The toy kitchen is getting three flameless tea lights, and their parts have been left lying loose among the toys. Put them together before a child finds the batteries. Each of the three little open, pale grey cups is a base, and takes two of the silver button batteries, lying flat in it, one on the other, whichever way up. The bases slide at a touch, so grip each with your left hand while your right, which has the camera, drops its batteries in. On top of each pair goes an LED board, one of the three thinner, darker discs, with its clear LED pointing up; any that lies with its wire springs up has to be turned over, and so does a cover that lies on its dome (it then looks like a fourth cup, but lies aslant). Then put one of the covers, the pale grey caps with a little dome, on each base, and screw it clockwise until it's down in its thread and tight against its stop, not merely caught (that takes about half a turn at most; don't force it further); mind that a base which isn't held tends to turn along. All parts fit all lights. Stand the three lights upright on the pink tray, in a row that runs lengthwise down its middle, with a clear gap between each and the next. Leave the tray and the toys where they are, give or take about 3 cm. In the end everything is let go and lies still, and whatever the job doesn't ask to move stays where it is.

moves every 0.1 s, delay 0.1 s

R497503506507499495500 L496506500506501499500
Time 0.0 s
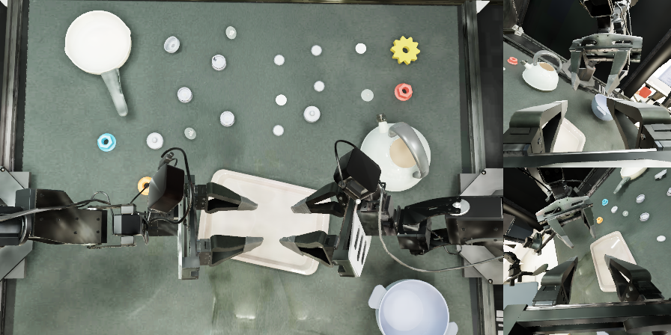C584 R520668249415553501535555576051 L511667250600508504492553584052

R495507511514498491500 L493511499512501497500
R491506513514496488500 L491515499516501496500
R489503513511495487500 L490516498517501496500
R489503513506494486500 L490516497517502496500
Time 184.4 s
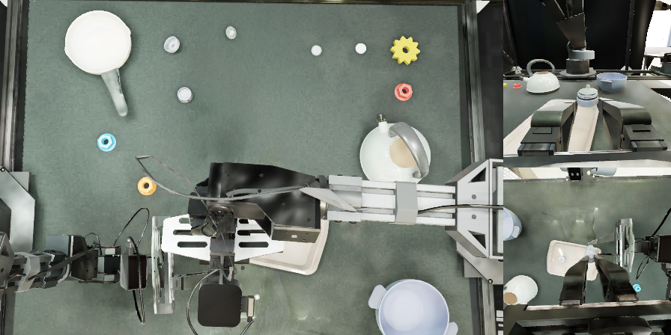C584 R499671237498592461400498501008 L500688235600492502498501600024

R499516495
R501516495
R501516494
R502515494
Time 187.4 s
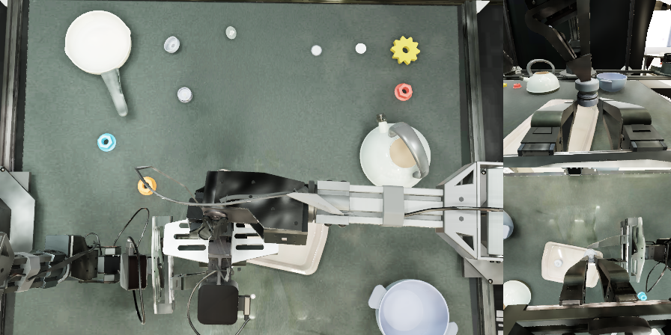C584 R498680236500592460400500500008 L500688235600492502498501600024

R500508500
R500507501
R500507501
R500509501
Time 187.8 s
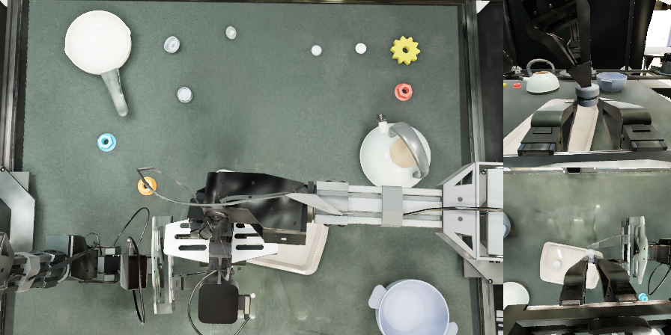C584 R498682236499592460400499500008 L500688235600492502498501600024

R500509501
R500500500 L500498501
L500497501
L500497501
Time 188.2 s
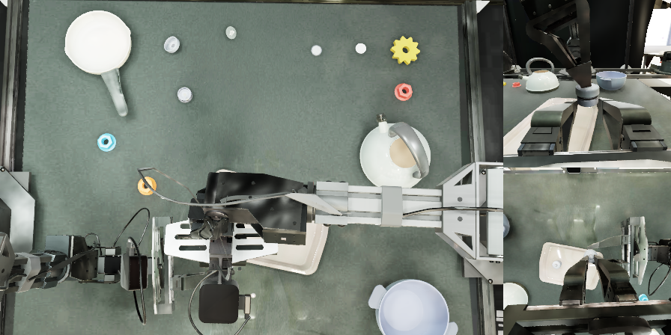C584 R498682235499591459400499499008 L500688235600493502498501600024

L500497501
R500500500500500500514 L500497501
R500501500500500500514
R500501500500500500511 L500498501
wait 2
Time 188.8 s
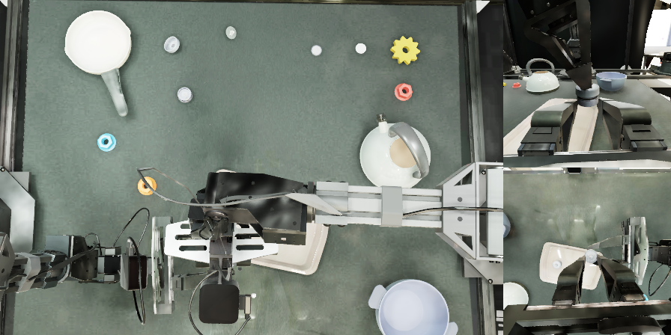C584 R498682235499591459400499499020 L500688235600493502498501600024

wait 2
R500497500506500500500
R500494501513500500500
R499493500518500501500
R500492500520499501500
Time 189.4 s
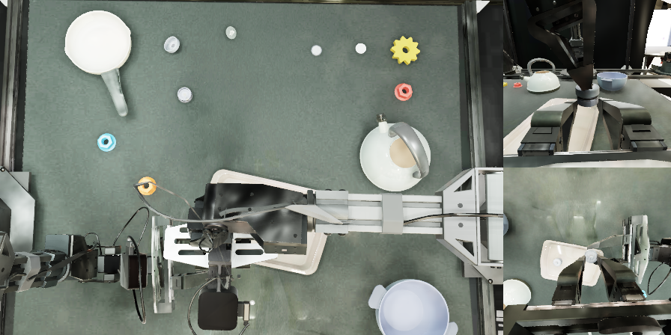C584 R498682236500595468400500500020 L500688236600493502498501600024

R500491501521499501500
R499491502522500501500
R499495501517500501500
R499500502512500501500 L500504499
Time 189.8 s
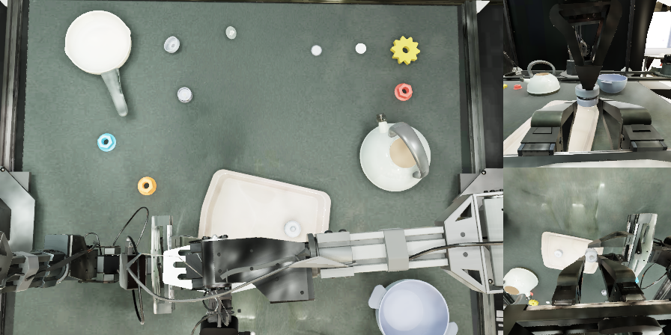C584 R498681235500600492400500499020 L500687236600492502498501600024

R498501503506500501500 L500503499
R498501503503501501500 L500503499
R499500503 L500502500
R499500503 L500502499
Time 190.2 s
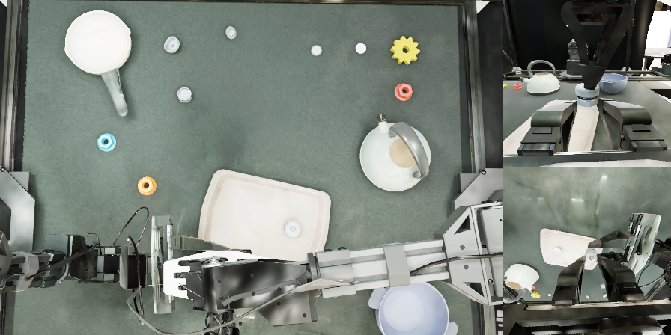C584 R498681235500600500400500498020 L500687236600492503498501600024

R499500503 L500503499
R499500503 L500502499
R499500503
hold
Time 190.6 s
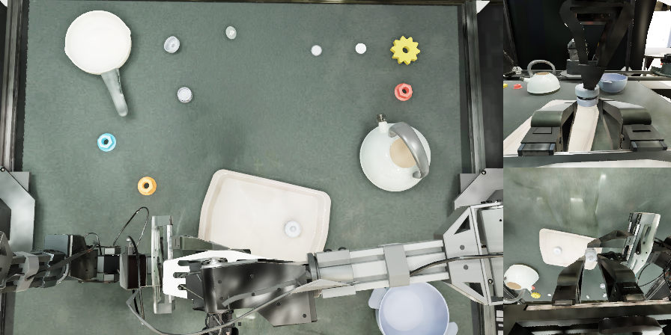C584 R498681235499600500400499499020 L500687236600492503498501600024

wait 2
R500500501
R500501502
R500501502500500500479
R500500502500500500479
R500500502500500500491
R500500502500500500492
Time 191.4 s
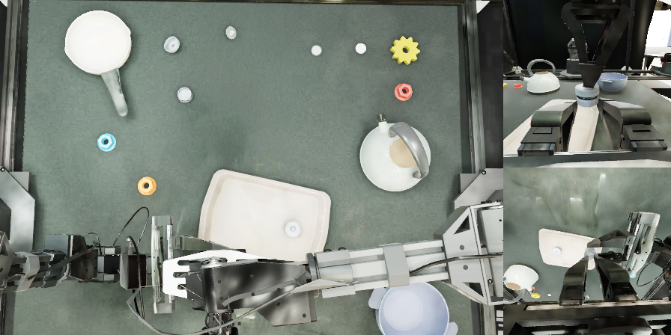C584 R498682236499600500400499499008 L500688236600492503498501600024

R500500502500500500492
R500500502500500500492
R501500502
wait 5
R500500501500502500492
R500501501500503500492
R500501500500503500492
